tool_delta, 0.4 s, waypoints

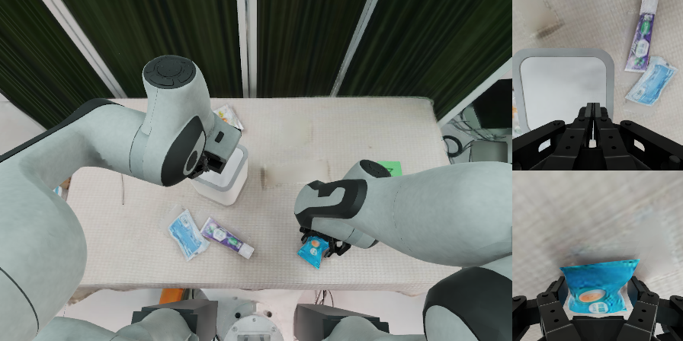R 179 859 113, -22 91 -36, 84 -1 -54, 62. L -114 645 272, -1 100 0, -42 0 -91, 1. Camera 876, 1 93 37, 100 -1 0

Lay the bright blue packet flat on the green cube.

R498501497500500499486 L500500500500500500499
